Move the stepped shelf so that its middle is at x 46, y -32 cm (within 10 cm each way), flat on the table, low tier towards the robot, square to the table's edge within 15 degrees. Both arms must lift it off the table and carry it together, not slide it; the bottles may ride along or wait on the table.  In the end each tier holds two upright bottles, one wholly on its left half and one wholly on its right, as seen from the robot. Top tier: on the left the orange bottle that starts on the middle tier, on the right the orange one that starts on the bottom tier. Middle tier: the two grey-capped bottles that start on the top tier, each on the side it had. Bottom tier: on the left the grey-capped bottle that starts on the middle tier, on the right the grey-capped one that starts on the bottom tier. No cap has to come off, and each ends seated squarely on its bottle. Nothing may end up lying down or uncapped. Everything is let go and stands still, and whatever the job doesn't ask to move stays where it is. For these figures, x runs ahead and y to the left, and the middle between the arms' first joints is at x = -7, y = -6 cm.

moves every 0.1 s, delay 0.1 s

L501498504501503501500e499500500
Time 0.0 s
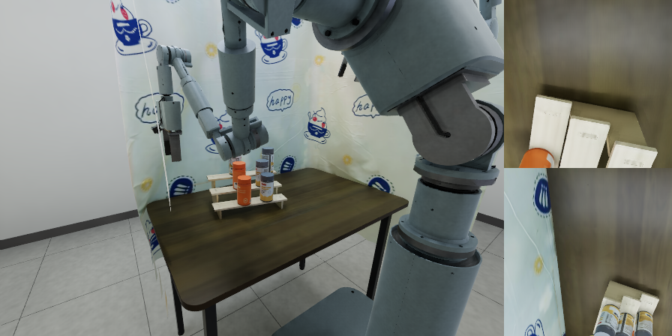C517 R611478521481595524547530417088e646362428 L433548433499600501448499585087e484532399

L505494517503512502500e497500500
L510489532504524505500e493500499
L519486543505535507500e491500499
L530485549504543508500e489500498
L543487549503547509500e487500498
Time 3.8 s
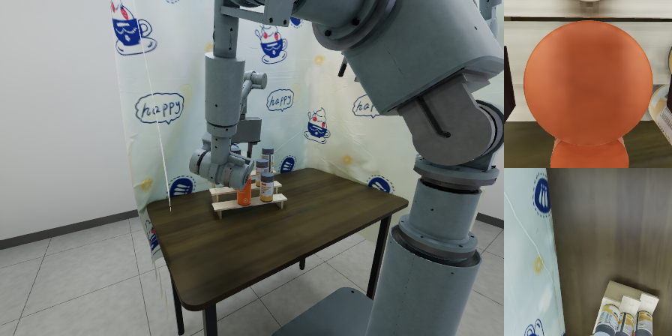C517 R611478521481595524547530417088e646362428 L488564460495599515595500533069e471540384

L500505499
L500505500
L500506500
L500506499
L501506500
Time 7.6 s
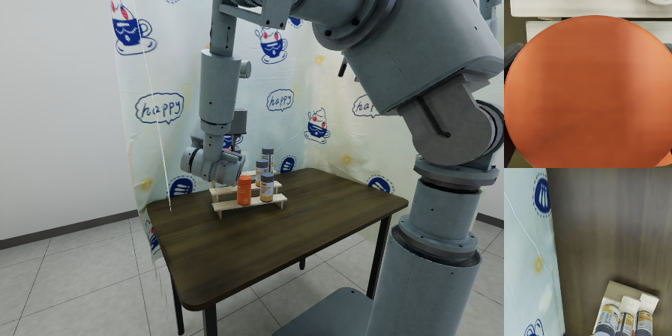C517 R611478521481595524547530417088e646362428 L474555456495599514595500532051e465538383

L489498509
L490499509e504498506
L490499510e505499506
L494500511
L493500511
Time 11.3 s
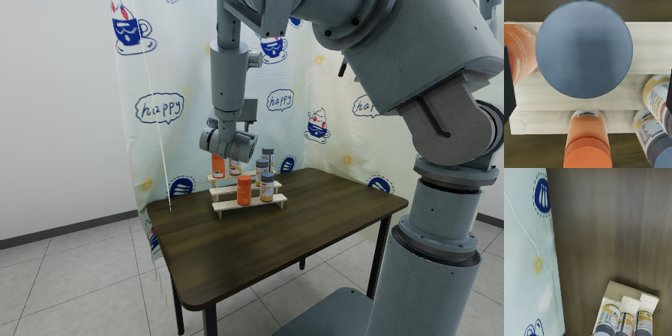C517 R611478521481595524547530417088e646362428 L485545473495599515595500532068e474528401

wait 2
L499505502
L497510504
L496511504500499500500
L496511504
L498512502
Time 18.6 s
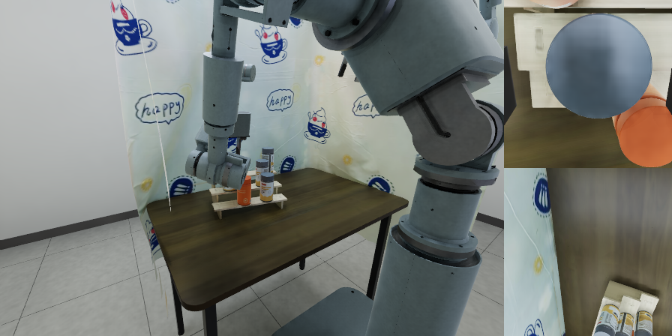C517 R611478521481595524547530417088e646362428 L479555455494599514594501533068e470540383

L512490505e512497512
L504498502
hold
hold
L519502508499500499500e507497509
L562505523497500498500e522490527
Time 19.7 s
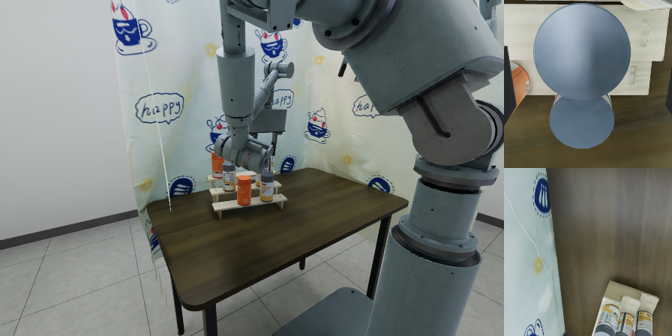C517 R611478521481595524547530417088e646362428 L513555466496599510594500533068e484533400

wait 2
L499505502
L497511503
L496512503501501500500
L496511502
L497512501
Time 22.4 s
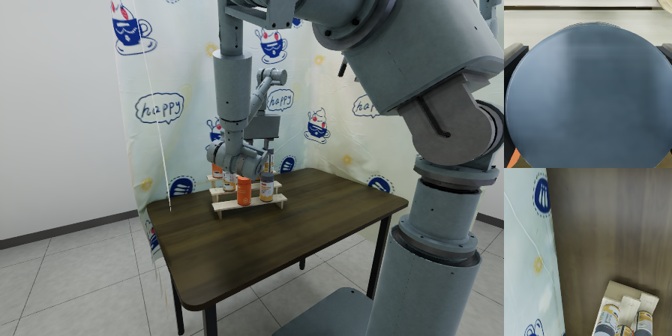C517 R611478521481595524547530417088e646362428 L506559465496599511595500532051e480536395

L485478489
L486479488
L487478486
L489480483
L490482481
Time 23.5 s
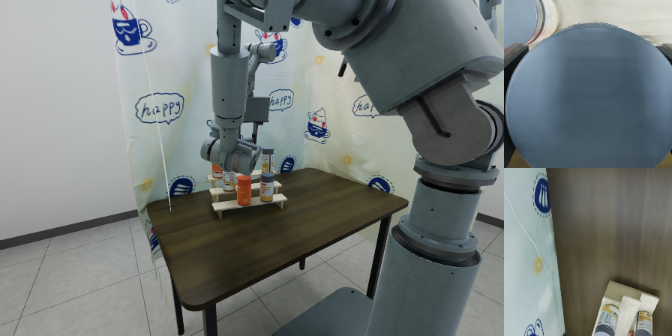C517 R611478521481595524547530417088e646362428 L495544453496599511595500532051e476534395

L495498488
L495500489
L494501489
L494501489
L493502489
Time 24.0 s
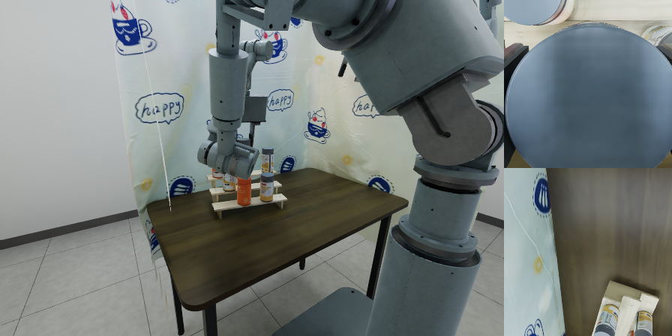C517 R611478521481595524547530417088e646362428 L492544447496599511595500532051e478537392

L492503490
L491503491
L493504491e567514496
L495505492e557508497
L494505493
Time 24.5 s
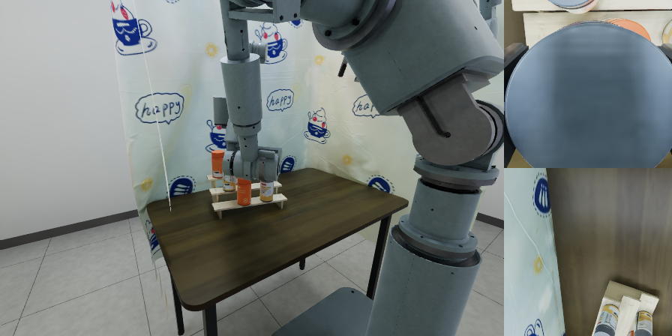C517 R611478521481595524547530417088e646362428 L486545442495599511595501531051e492541389

L493505493
L491505493e535499499
L492506494
L493507495
L493508495
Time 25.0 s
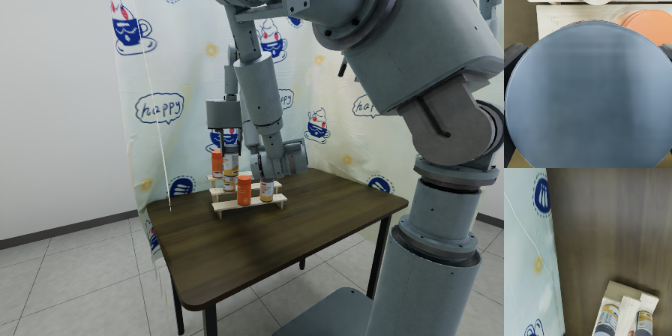C517 R611478521481595524547530417088e646362428 L481548438495599511595501532050e508542387

L493509496
L494511497
L495512497
L497513497
L498513498
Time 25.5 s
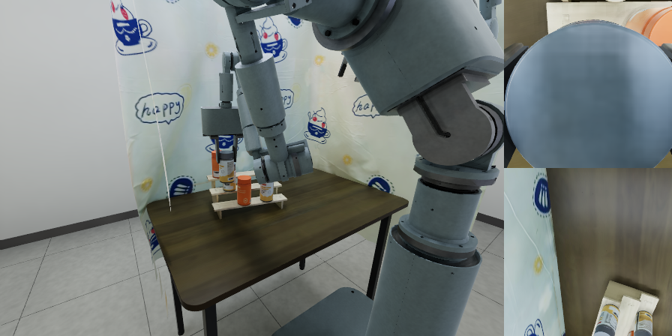C517 R611478521481595524547530417088e646362428 L478553437496599511595501532050e510544383

L498513498
L498513499
L498513499e480509484
L498514499e474511482
L496514499
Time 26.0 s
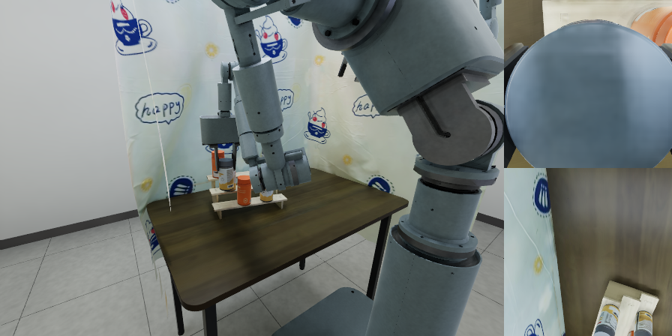C517 R611478521481595524547530417088e646362428 L476561437496599511595500532050e505548376

L498513500
L499513501e482506486
L499513501e477506484
L497513500
L498513502
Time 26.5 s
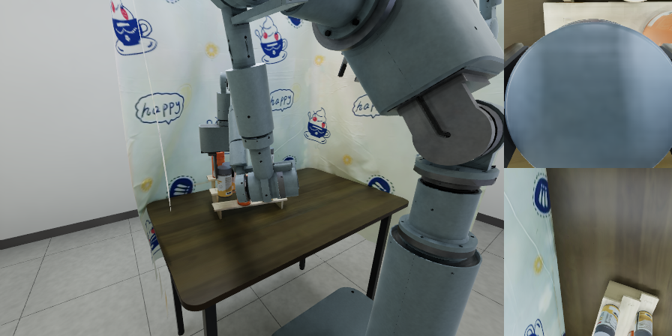C517 R611478521481595524547530417088e646362428 L476567438496599512595500532050e498551370

L499513503
L500512504e483503490
L500512503e480503489
L498513502
L499511502
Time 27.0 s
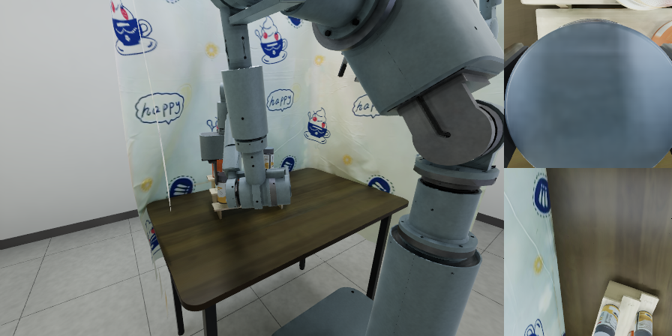C517 R611478521481595524547530417088e646362428 L476575440496599512595500532050e493552365

L500510500
L501507499e488501492
L501505499e486501493
L499503500500500501518
L499501500500500500518
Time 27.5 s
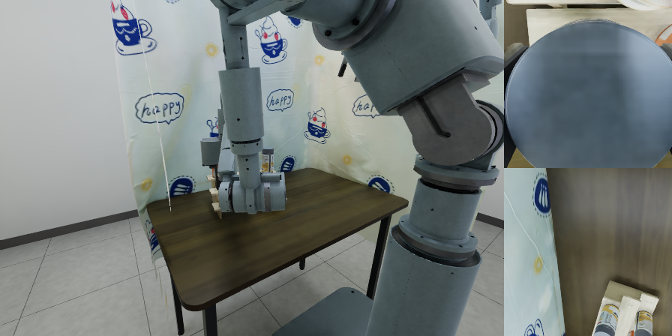C517 R611478521481595524547530417088e646362428 L476578440496599512595500532061e490552362

L500500500500500500506
hold
hold
hold
L500494500
L500488500
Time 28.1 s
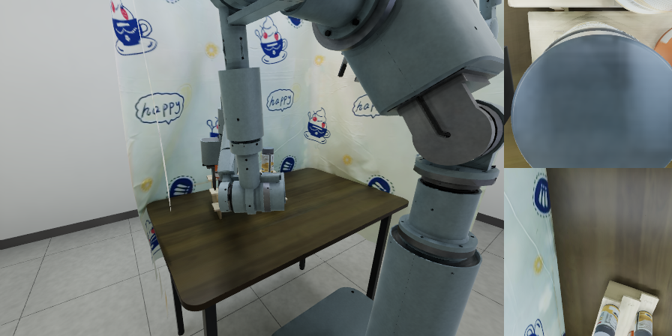C517 R611478521481595524547530417088e646362428 L476578440495599511595501532068e490552362

L500483501
L500479501
L500477501e488494514
L500478501e486494514
L507477511
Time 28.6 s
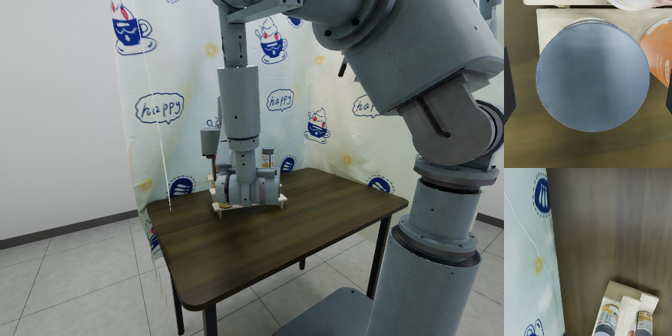C517 R611478521481595524547530417088e646362428 L476568439496599511595500532068e488550369

L516477521
L519476524
L519476523e498485531
L519476523e494484530
L518476522
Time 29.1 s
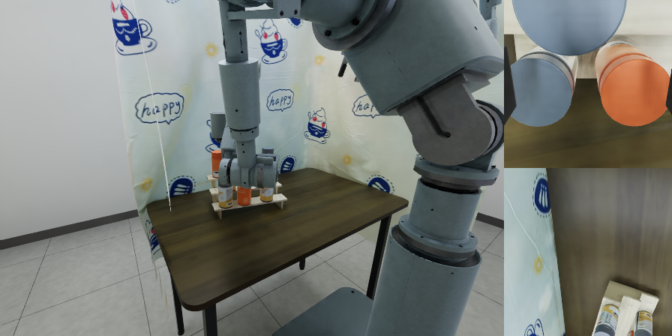C517 R611478521481595524547530417088e646362428 L484556449496599511594500533068e488544384

L519476523
L519476523
L511486513e494488516
L503496504e489496504
hold
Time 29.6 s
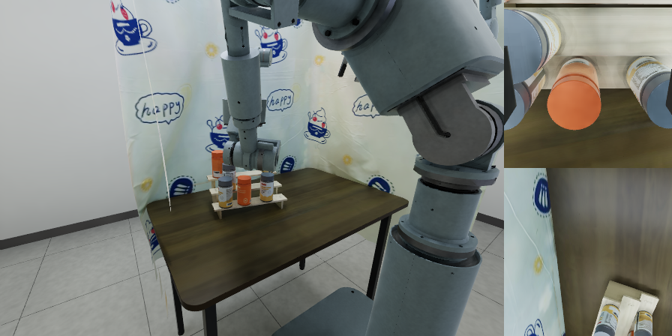C517 R611478521481595524547530417088e646362428 L493546458496599511595500533068e490536397

hold
hold
L507498510e499496506
L523496532502501500500e497485518
L541494552503502501500e495474530
L548496555e495467536
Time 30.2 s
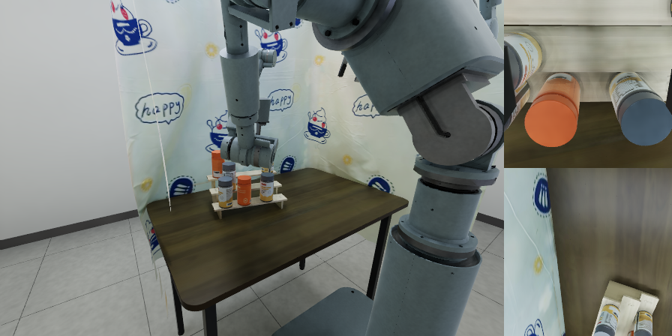C517 R611478521481595524547530417088e646362428 L500546468496599513595500532068e488533401

L542497545501500501500e496467532
L526499527e498478520
L509499510e499491508
L501499502
hold
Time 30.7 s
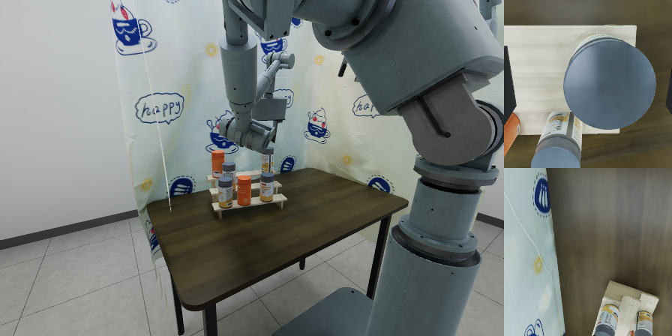C517 R611478521481595524547530417088e646362428 L515545484495599515595500532068e487521412

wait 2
L502505499
L505510498
L507511497
L508511496
L505512497
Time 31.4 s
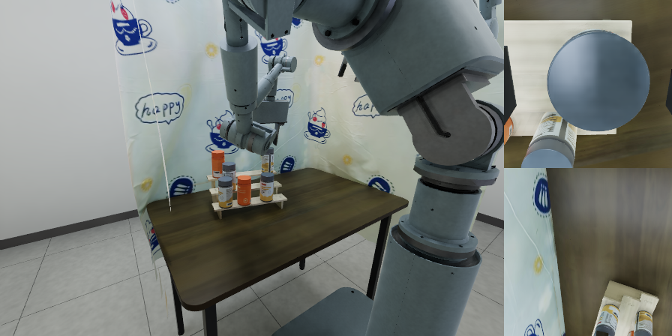C517 R611478521481595524547530417088e646362428 L517548483495599515595500531068e487523411

L502513499
L500513499
L500512499
L500508500
L500507500
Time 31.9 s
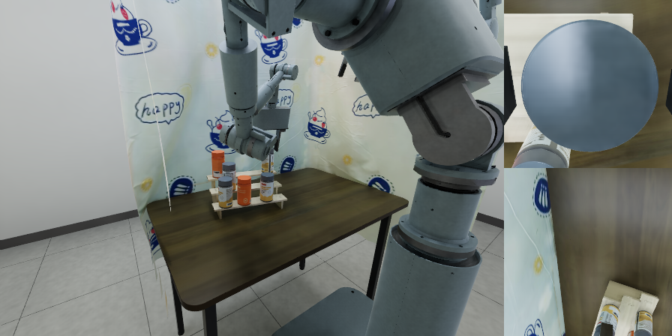C517 R611478521481595524547530417088e646362428 L518555483495599515595500532068e487526408

L500508500
L500509499
L500506499
L500504500
L500504500
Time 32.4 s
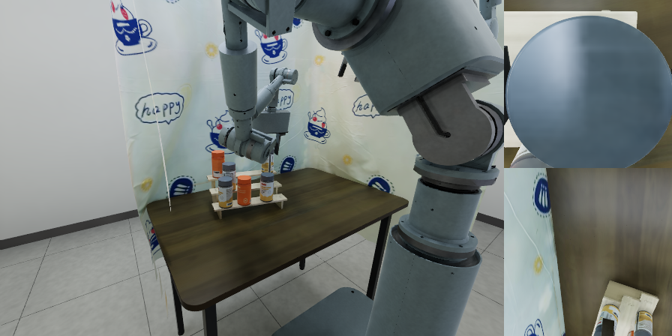C517 R611478521481595524547530417088e646362428 L518558483495599515595500532068e487527407

L499502500500500500474
L500501500500500500474
L500500500500500500491e505501499
L500500500500500500492
L501500500500500500492
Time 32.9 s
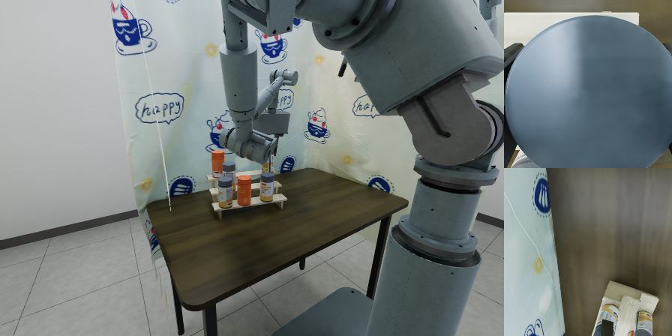C517 R611478521481595524547530417088e646362428 L518559483495599515595500532051e487528406

L500500500500500500492
L500495500
L500490500
L497488497
L495486494
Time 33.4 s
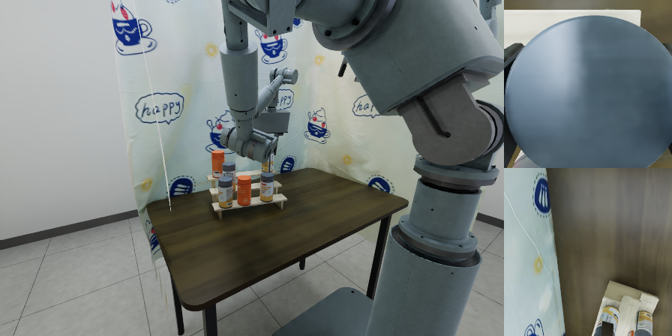C517 R611478521481595524547530417088e646362428 L518557482495599514595500532050e488528407

L497492496
L500498500
hold
hold
L497498496
L493496491
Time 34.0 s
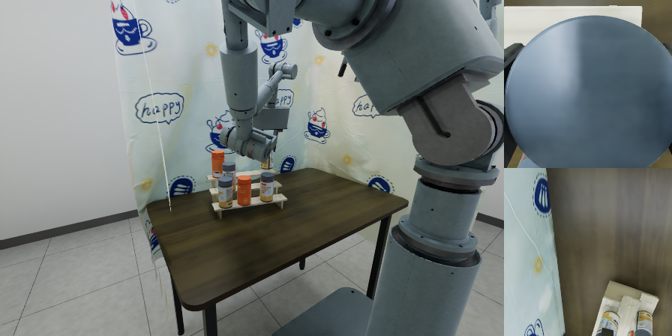C517 R611478521481595524547530417088e646362428 L517553481495599515595500531050e487527407

L492496490
L493498490
L493499490
L492500490
L492500490
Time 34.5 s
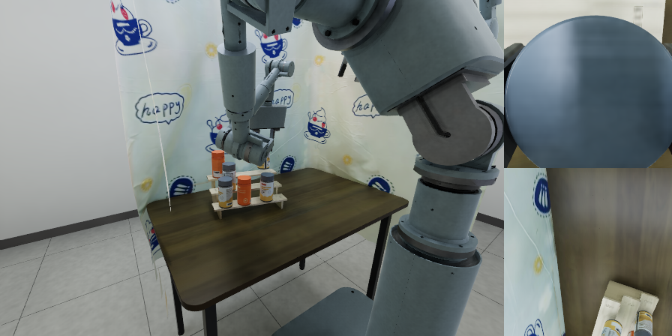C517 R611478521481595524547530417088e646362428 L513552476495599515595500532050e485529404

L492500490
L492501490
L492502490
L493503490
L493503490
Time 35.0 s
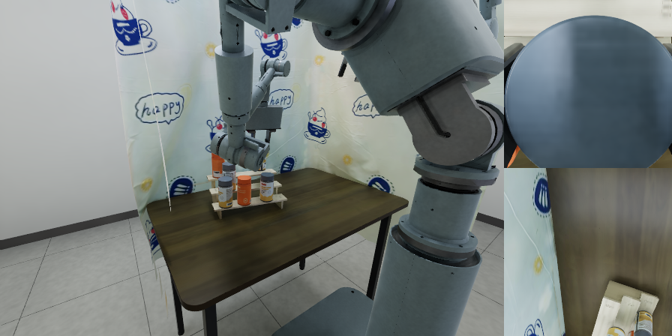C517 R611478521481595524547530417088e646362428 L508553470495599515595500532050e482532400

L494506491
L496508492
L498510494
L500512495
L502513497
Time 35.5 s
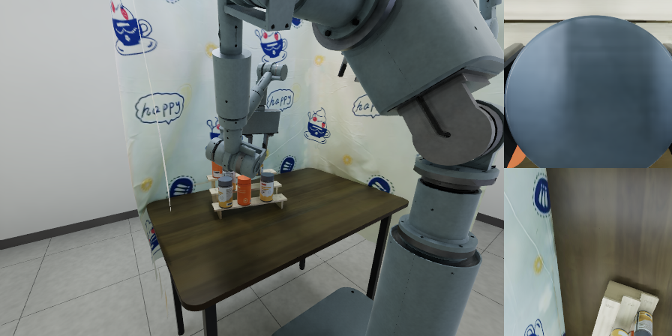C517 R611478521481595524547530417088e646362428 L506557466495599515595500532050e479535396

L503513499
L504512500
L504512500
L504512500
L503513501
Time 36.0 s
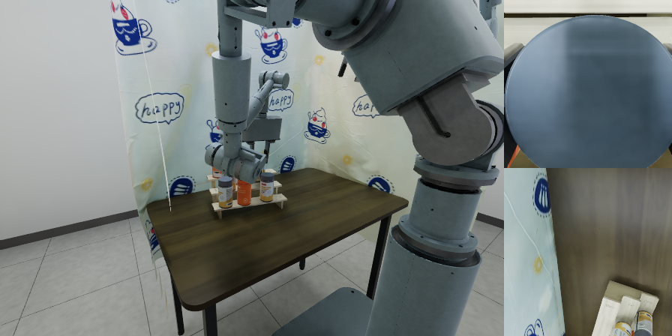C517 R611478521481595524547530417088e646362428 L508563466495599515595500532050e480538392

L502511501e506505495
L500509500e506505495
L501508499
L500506499
L500502500500500500518
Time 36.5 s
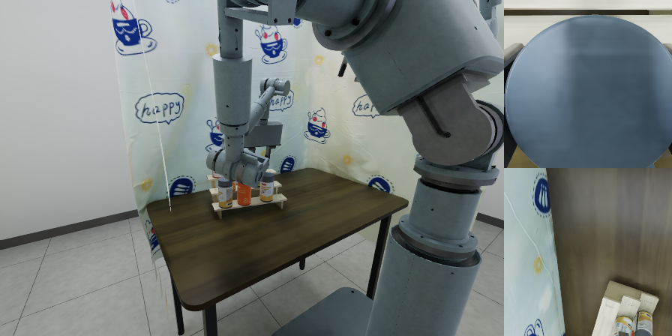C517 R611478521481595524547530417088e646362428 L509569466495599515595500532050e481540390

L500500500500500500518
L500500500500500500506
hold
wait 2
L500494500
L500488500
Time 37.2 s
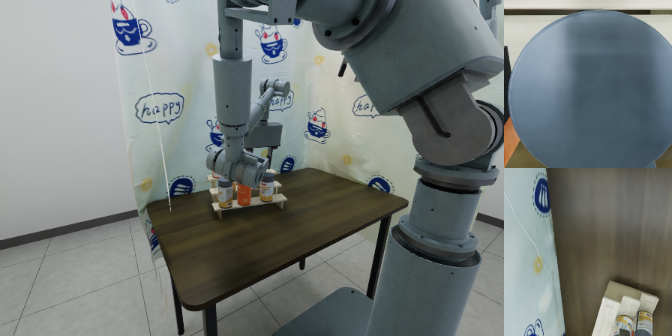C517 R611478521481595524547530417088e646362428 L508568465495599514595500532068e481539390

L501483501
L500479501
L500478501
L501478501
L493476489
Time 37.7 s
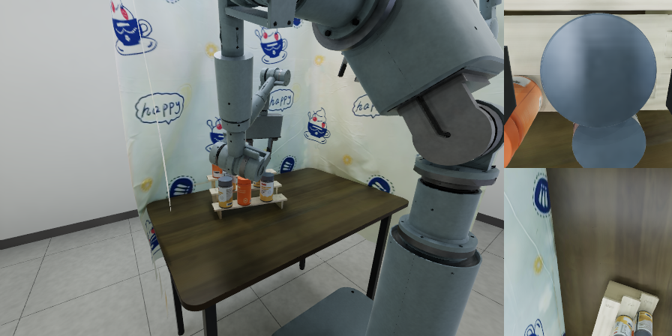C517 R611478521481595524547530417088e646362428 L508559465495599514595501531068e482537394

L484474478
L482474475
L482474475
L490486487
L498497499
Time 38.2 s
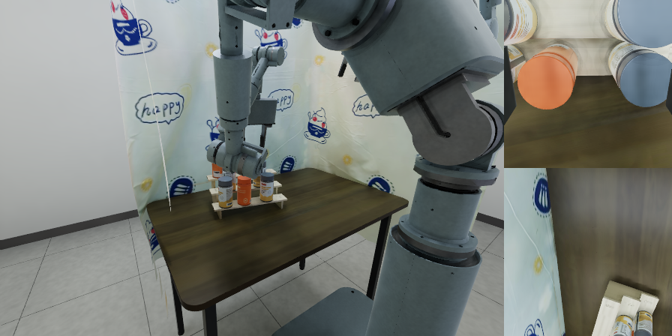C517 R611478521481595524547530417088e646362428 L501545454495599515595500531068e480537393

hold
hold
L493518491e498512481
L481550473e493532445
L479555466e493533436
L489528480e497515467
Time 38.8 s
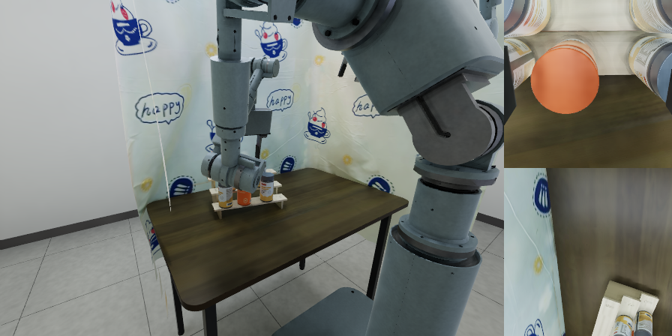C517 R611478521481595524547530417088e646362428 L496557448495599516595500531068e478543383

L498506494
hold
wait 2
L500506501
L500512500
L499514499
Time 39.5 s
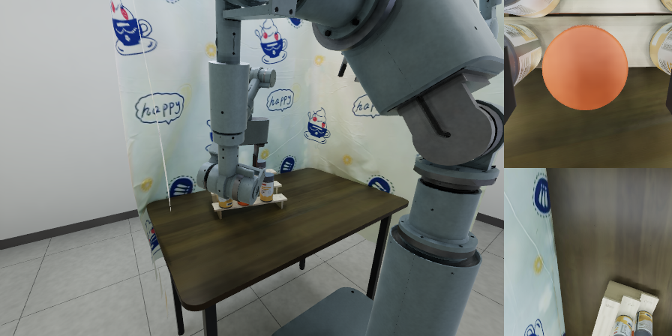C517 R611478521481595524547530417088e646362428 L494564445495599515595500532068e477547374

L499513499
L499513499e506505491
L499513499e508505491
L501513498
L500513499
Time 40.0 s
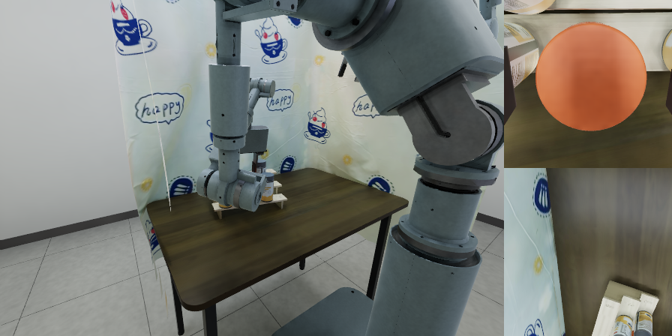C517 R611478521481595524547530417088e646362428 L494571445495599515595500532068e478549369

L500514499
L500513499
L500513499e507504492
L500513499e508504492
L501510499
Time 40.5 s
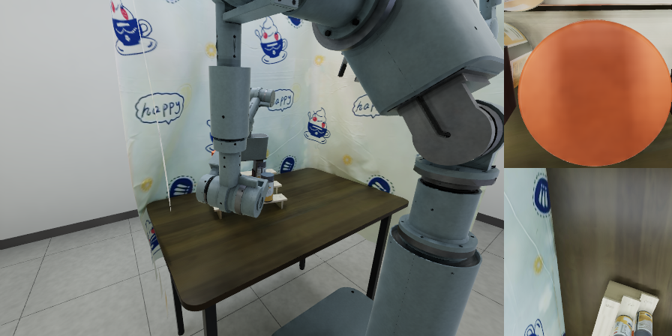C517 R611478521481595524547530417088e646362428 L494577445495599515595500532068e479550365

L500506499
L500502500500499500474
L500501500500499500474
L500500500500500500491
L500500499499500500492
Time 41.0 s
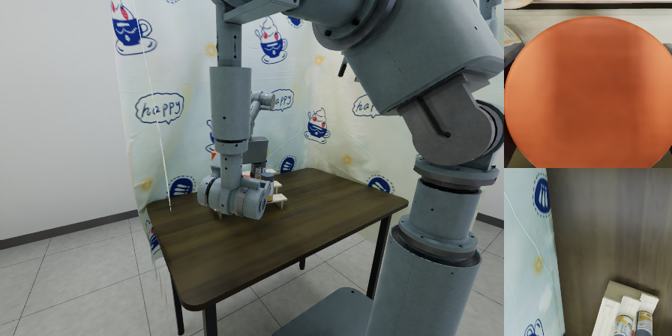C517 R611478521481595524547530417088e646362428 L494579445495599515595500532050e480551364

L500500500500500500492
L500500500500500500492
L500496499
L500492500
L503481501
L506470501
L507468507e512494526
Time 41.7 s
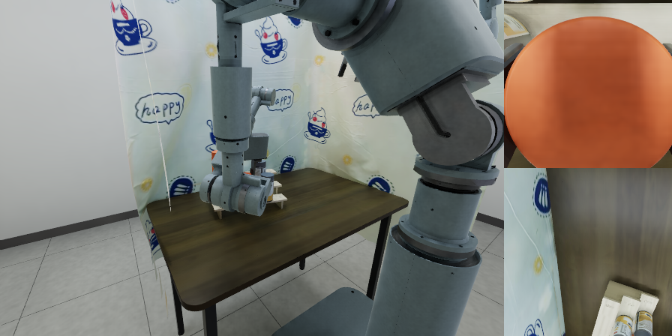C517 R611478521481595524547530417088e646362428 L494574444495599513595501532050e481550368

L507469511e512491529
L505470517
L500472521
L499484513
L499495504
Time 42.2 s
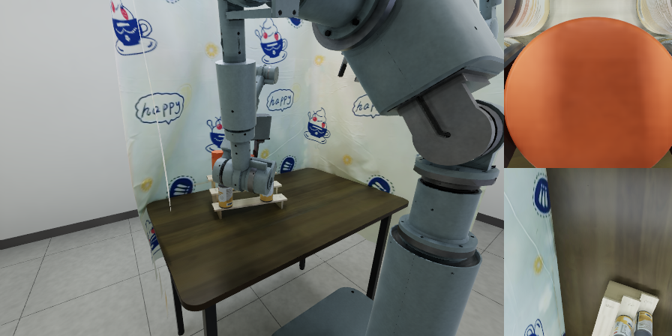C517 R611478521481595524547530417088e646362428 L497558452495599515595500532050e485545382

hold
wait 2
L499497505
L497493509
L496493511
L496494512e486492510
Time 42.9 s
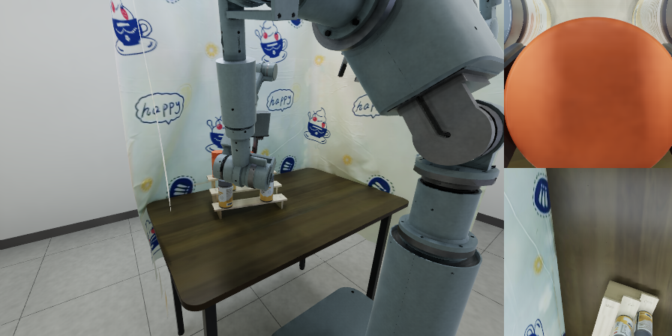C517 R611478521481595524547530417088e646362428 L495557454495599514595500533050e485543385

L495495512e483491510
L493496512
L496497512
L496497512
L496498513e489492508
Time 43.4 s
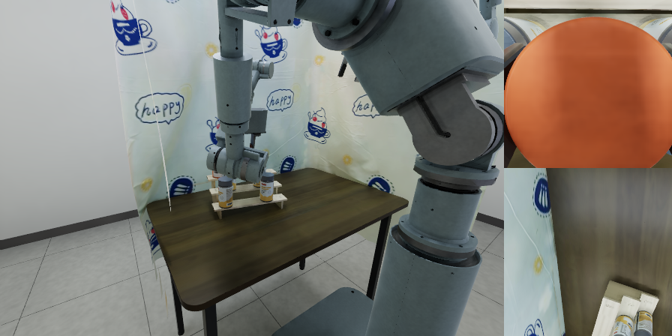C517 R611478521481595524547530417088e646362428 L493555460495599514595500533050e480539391

L496498513e488491508
L496498513
L499498513
L500498512
L501499513
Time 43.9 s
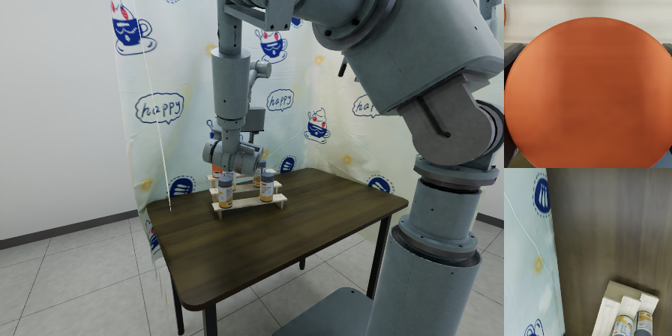C517 R611478521481595524547530417088e646362428 L492554468495599514594500533050e477535395

L503499513
L504499512e495492508
L506499512e494492508
L506499511
L507500511
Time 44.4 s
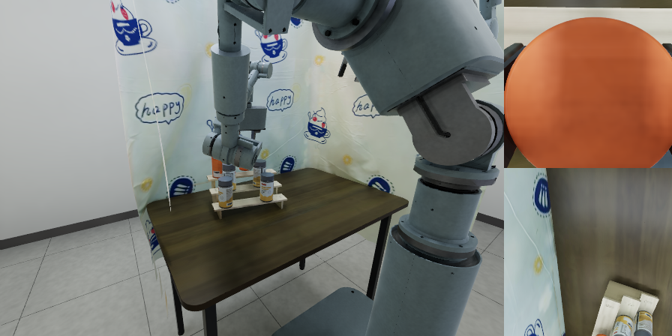C517 R611478521481595524547530417088e646362428 L494554474495599514595500533050e477531399

L508500510
L509500509
L509501509
L510502507
L511503505e500497504
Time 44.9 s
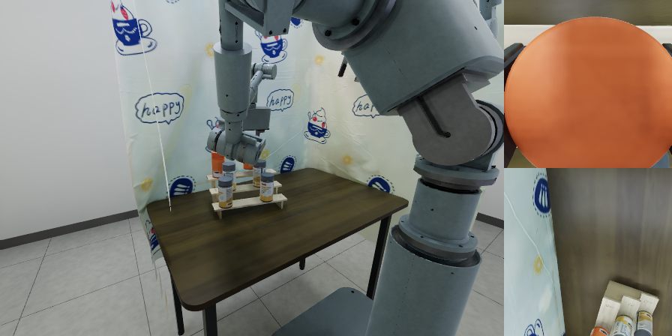C517 R611478521481595524547530417088e646362428 L499554479495599514595500532050e479529403

L510506502e498499501
L509507499
L505508499
L502509499
L500507499
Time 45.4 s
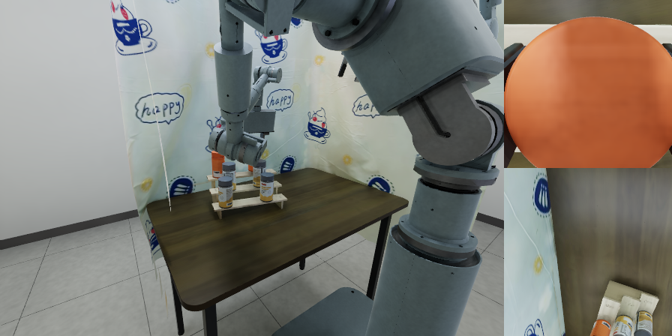C517 R611478521481595524547530417088e646362428 L503557480495599515595500532050e480529403

L499506500
L500503500500500500518
L500501499500500500518
L500500500500500500506
hold
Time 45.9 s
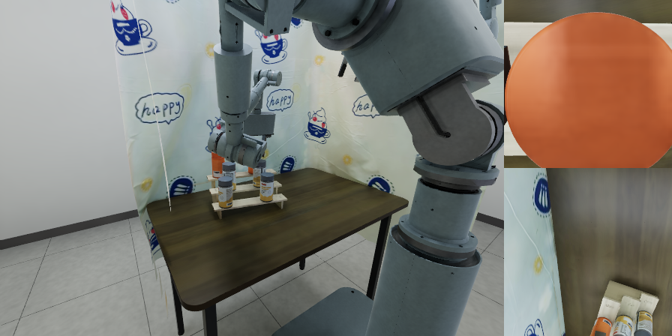C517 R611478521481595524547530417088e646362428 L503560480495599514595500533068e480530402

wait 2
L500494500
L500488500
L500482501
L500479501
L500478501
